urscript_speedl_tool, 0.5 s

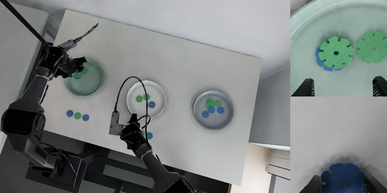R -62 970 3, 0 100 0, 13 0 99, 31. L -316 922 260, -1 100 -1, 88 1 48, 43. Camera 986, -1 99 16, 100 1 0

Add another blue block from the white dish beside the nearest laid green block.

speedl(in_tool([0.000, 0.000, -0.002, 0.00, -0.02, 0.00]), a=5) # right
rq_move(137) # right
speedl(in_tool([0.016, -0.004, 0.051, 0.00, 0.00, 0.00]), a=5) # left
rq_move(138) # left
